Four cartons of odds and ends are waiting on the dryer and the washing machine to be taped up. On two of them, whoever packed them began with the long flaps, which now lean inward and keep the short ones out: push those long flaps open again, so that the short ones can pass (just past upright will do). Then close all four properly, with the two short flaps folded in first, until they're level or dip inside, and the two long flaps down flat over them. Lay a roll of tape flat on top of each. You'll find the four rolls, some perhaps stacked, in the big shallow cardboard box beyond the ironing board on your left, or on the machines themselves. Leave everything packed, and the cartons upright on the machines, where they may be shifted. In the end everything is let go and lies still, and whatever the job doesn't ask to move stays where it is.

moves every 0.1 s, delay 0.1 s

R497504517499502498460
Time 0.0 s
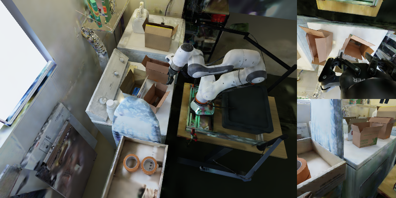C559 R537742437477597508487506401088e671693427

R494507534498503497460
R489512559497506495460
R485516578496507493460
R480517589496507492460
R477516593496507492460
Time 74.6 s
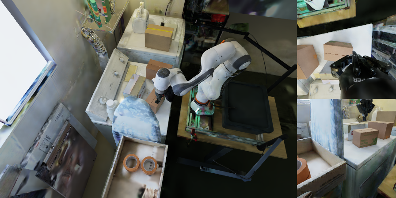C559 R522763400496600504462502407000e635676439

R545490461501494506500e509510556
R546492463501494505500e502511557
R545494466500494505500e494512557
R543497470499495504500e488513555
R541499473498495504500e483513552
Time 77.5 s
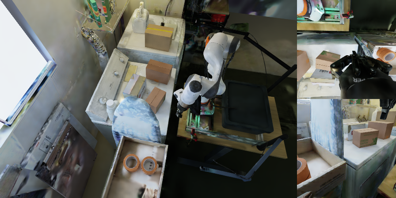C559 R553758370487599500481497402011e625682469

R495501417504493499540
R491502403505493498532
R487504397505493497524
R480506395505493496515
R475507396505492495507
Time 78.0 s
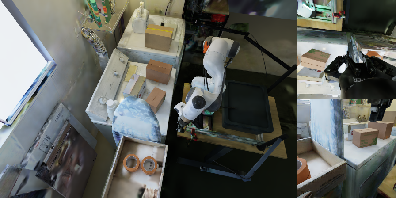C559 R551759342486599502489500401052e615676446

R466508399504490494500
R460510402503488493500
R450513409502486492500
R442516416501484491500
R435521426501483492500
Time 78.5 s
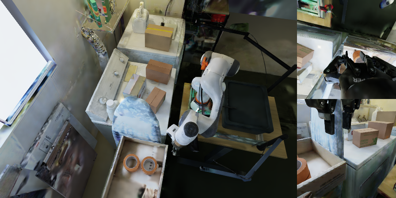C559 R540762312490599501500501400052e606679415

R430524432500482492500
R433526439500483493500
R438527442500483494500
R451524448500485495500
R461522453500487496500
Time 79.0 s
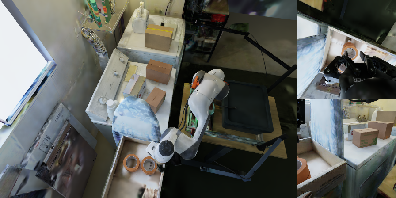C559 R513772291493600500519501402052e592696387

R477514465500491496500
R489507476499493496500
R498501486499495495500
R503498492499496495500
R505497495499497495500
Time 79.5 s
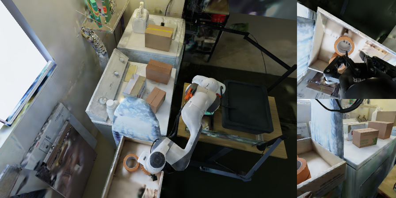C559 R506776283493600501524502403052e584710378

R505498497499497495500
R503500497499497496500
R501501498499498497500
R500502499
hold
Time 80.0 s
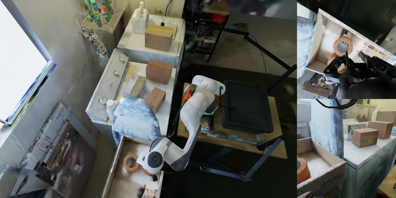C559 R507775282497600499527500404052e583711377

hold
hold
R501499500
R501499501
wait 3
R501514501
R501528501
R500545501
R498557499
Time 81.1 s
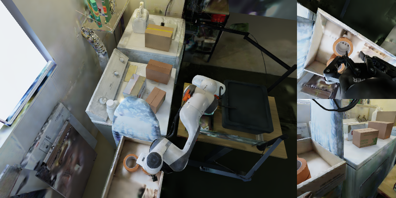C559 R508780282498600500527501404052e582713377

R498556499
R498550499
R499533499498500502460
R499519498498500502460
R500508498498500502460
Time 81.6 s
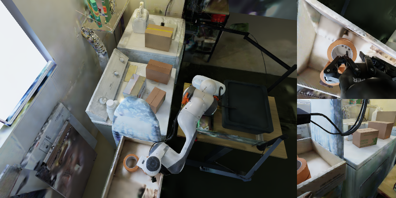C559 R507796282498600501527501404045e582715376

R500503498498500501460
R500502498498500501469
R500502498498500501477
R500486499498500501480
R500470499498500501480
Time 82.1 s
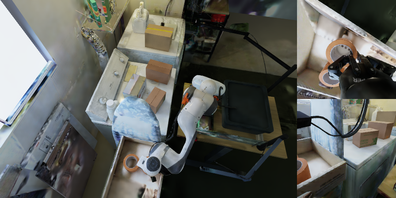C559 R507797282498600501527501404020e582714376

R500453499498500501480
R500438500
R501449502
R500465504
R499483505
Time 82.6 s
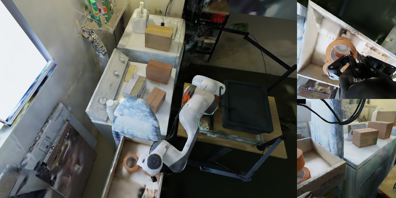C559 R507784281497600498527499404020e583712377

R498494505
R498497505
R498497504
R498497503
R498497502
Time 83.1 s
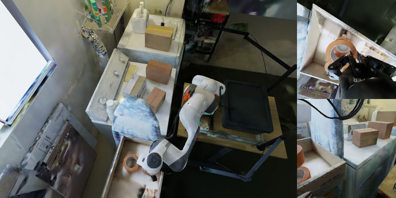C559 R507782282498600498527499404020e583711377

R499497501
R499498500
hold
hold
hold
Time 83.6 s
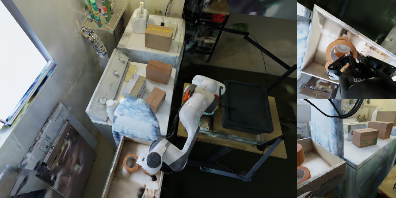C559 R507781282497600499527499404020e582711378

hold
hold
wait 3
R514492507500507498490
R528483513500513496490
R552471523501521494490
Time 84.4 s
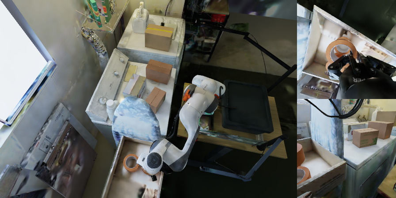C559 R508780282498600499522500403020e584708379

R573460532501527492490
R588457543501530492490
R594459553502530493490
R591468569503527495490
R585478582503523497490
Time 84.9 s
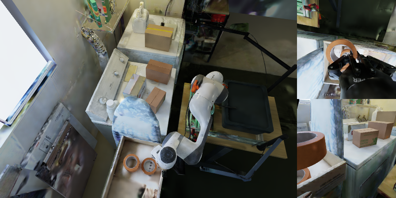C559 R533766290504600501488502401020e595693391

R573489595503516500490
R562496602501511501490
R548501607498505502490
R538504609495501502490
R528506610494498501490
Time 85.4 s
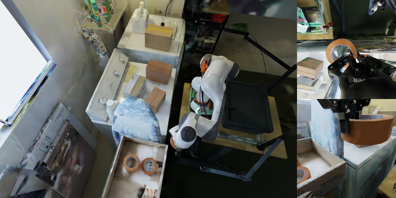C559 R551760322502600508474508404020e608678420

R522506609493496501490
R514506607492495501490
R509506604491492501490
R504507601491491500490
R501508599492490500490
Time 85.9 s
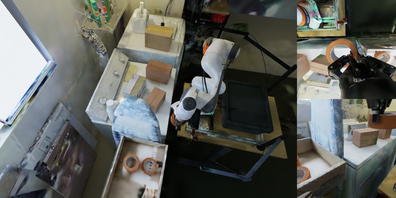C559 R552759357499600508475507403020e617676451

R499508597493489499490
R499508597493488499490
R498507595494488499490
R497507593494487499490
R497507591494487499490
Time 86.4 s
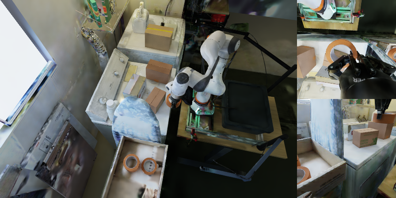C559 R546759394497600505483505402020e630687477

R495507588494486499490
R494507586494486499490
R493507584494486499490
R491508583494486499490
R489508582495485499490
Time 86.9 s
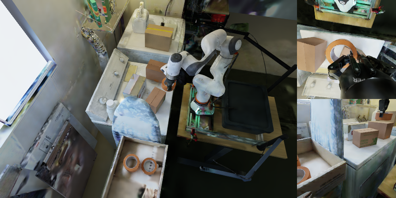C559 R539760435497600504493504400020e644701490

R486507582495485499490
R484507581496485499490
R482505581496485499490
R480503580496485499490
R479506577496486499490
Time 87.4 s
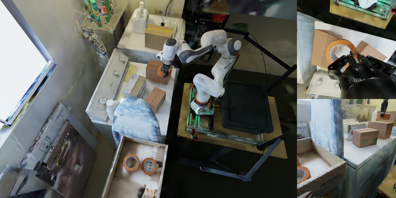C559 R533761470497600503504503400020e651709495

R478509573497486500490
R482521552497488500490
R485530532497489499490
R488530509497490500490
R487527494497491501490
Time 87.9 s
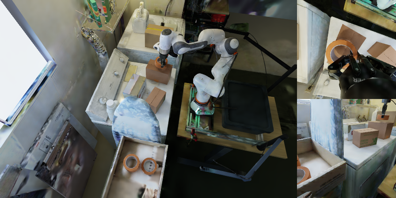C559 R530766495499600502511502401020e650712497

R487520487497492502490
R487516485497493503490
R488513485496493503490
R489511485496493503490
R489510485496493503490
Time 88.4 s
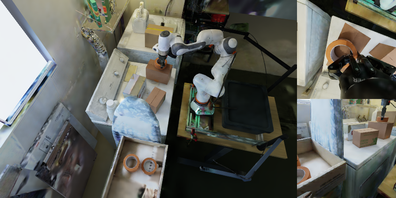C559 R530769496500600502512502401020e649713498

R489509485496493503490
R489509485497493503490
R491508486497495503490
R495506489497496502490
R498505493498498501490
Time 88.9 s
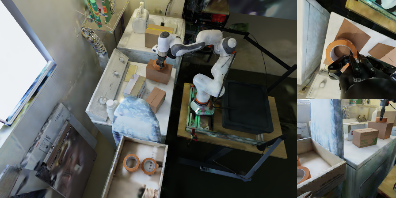C559 R527771493498600501517501401020e648713499

R499505495
R499505495
R499505496
R500505496
R500505496
R500505496
R500505497
R500505497
R500505497
R500504497
R500504497
R500504497
R500504497499500500526
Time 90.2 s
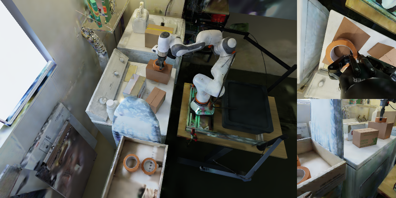C559 R527771493497600500518501402020e648714499

R500503497499500500526
R500503497499500500526
R502499499500501499519
R503478503501502499510
R503460505
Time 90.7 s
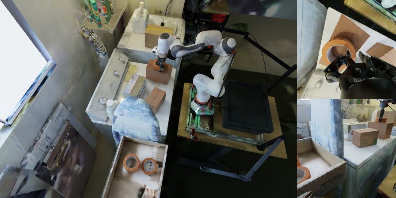C559 R526773491496600498519499402046e648715500

R506451495501502499506
R511449484501502498506
R517461460502502497506
R521474440503503497500
R525486423503503497500
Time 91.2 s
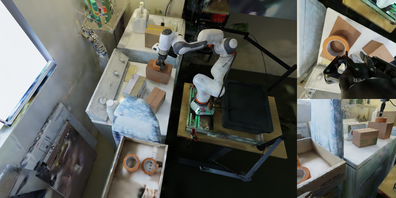C559 R527760481492600497520499402052e648713498

R528495415504504497500
R529498411504504498500
R527498410504504499500
R525498410503504500500
R524499411503504500500
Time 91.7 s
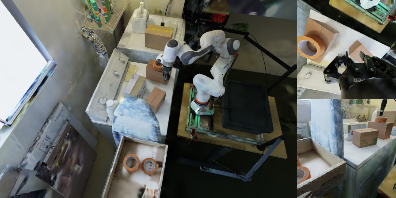C559 R535758447492600499519501402052e647709496

R523500411503505499500
R522502411504505499500
R521503411505505498500
R521504411506505498500
R521504411507505498500
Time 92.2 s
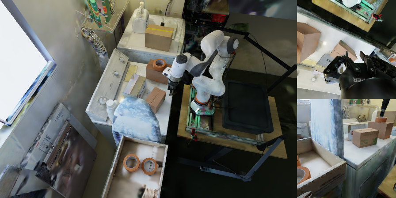C559 R543758413490599498518500402052e639702493

R520505411507505498500
R519505410508505498500
R517504409508505498500
R513502406508505497500
R509503404508505497500
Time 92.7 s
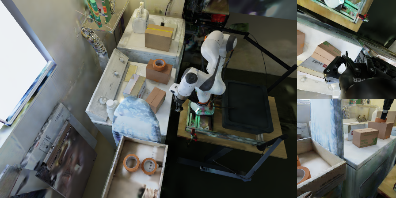C559 R552759380489599500516502401052e626688479

R504504402508505496500
R501506400509505496500
R496508398509505496500
R493509396510506496500
R486512396509505496500
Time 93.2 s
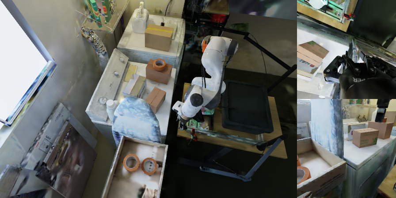C559 R553759347491600503514505401052e614677450

R480514395509505495500
R468518400506502492500
R459522405505500490500
R447528417503496489500
R437533426501494488500
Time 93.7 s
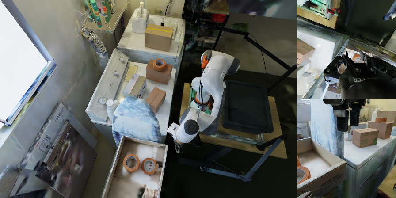C559 R542761313495600503512503401052e605679415

R433541434501493490500
R433548438500492491500
R438556440501492494500
R443562440502493496500
R456560447503494497500
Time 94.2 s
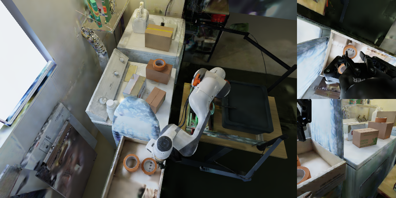C559 R515772294498600498518498402052e593695389

R467555453503495497500
R484542467503496496500
R496530479502497495500
R505521488502498494500
R510516494502498493500
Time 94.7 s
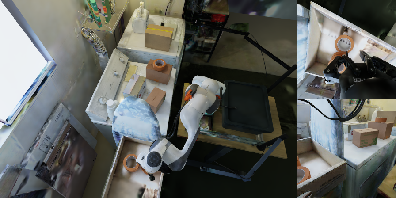C559 R504782283493600499520500402052e584711377

R512515497502498492500
R512517499502498492500
R509518499502499494500
R505514499501499496500
R503507499
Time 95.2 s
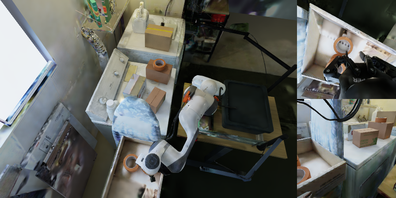C559 R506786282499600500522500402052e582714375

R502501499
R501496500
R501495501
R501497501
R501499502
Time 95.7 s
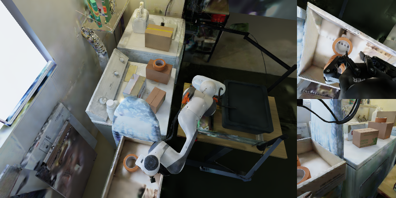C559 R506786281500600500523500403052e581716375

R501499503
R501499503
R501499503
R502499502
R502499502
R502514503
R502529503
R502545502
R501555499
R500553498
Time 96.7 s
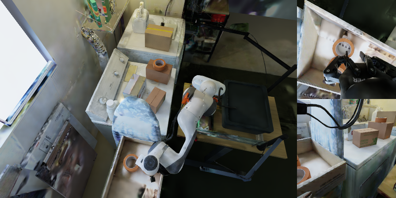C559 R507795283502600501522501402052e581716375

R499549496
R497534495499500502460
R497522493499500502460
R496512492498500503460
R496507491498499503460
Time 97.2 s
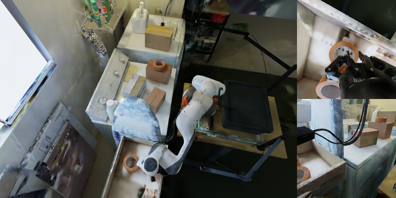C559 R508807284502600502522501402031e581718374

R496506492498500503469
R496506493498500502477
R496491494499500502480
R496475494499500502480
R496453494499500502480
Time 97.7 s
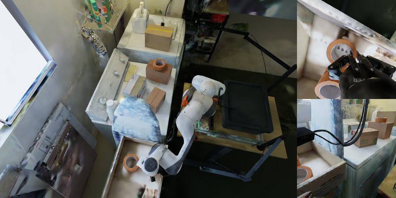C559 R507807283502600501522501402020e581717374

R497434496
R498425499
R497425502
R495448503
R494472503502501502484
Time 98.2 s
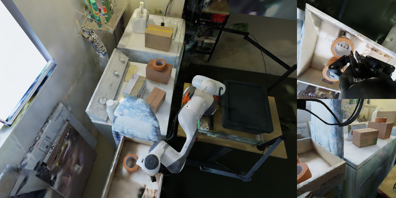C559 R508783281502600498523498403006e582714376

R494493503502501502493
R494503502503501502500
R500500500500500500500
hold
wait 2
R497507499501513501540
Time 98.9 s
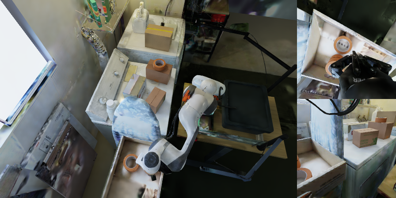C559 R508780281502600498523497403000e582713376

R495516499502525503540
R494531499502526503540
R493545498502522504540
R492557497502516504533
R492563498501513504524
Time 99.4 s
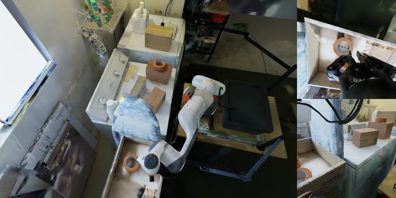C559 R508788282502600499502499400032e582715376

R493558498501509504515
R494551498500506504507
R495533498500504503460
R496518498499503503460
R496507497499503503460
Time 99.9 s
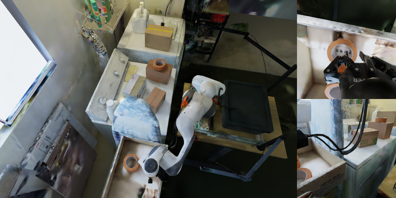C559 R507807282500600501494501400045e581719373

R497502497499502503460
R497501497499502502468
R498501497499502502477
R498485498499502502480
R498470498499502502480
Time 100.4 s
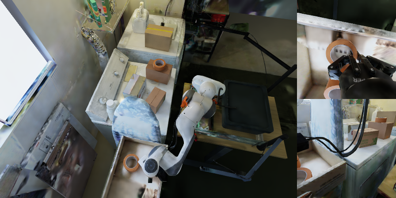C559 R506808282500600501494501400020e581719373

R498448498499502502480
R498429499500502502490
R500422501
R499424502501503502490
R498448503501503502490
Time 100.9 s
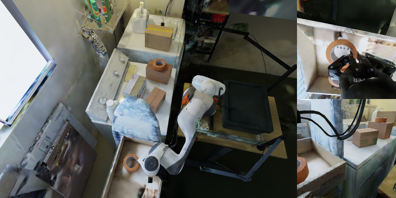C559 R507788280499600499494498400020e582716375

R497471503502502502490
R496489503502502502490
R496498503503502502490
R495499502502502502490
R496498502502502502490
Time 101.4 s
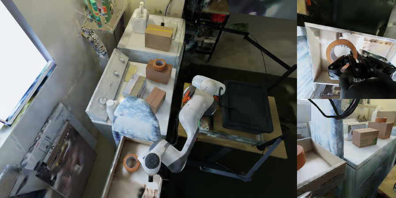C559 R507781281499600499494499400020e582714376

R496498500
R497498499
R497498499
R498499499
hold
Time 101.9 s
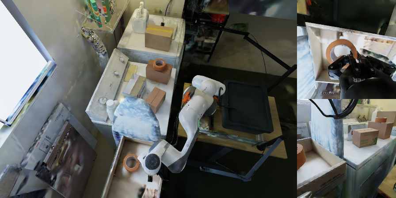C559 R506781281498600500492500400020e582715375

hold
hold
hold
hold
R513490507500503499490
R525480514500506498490
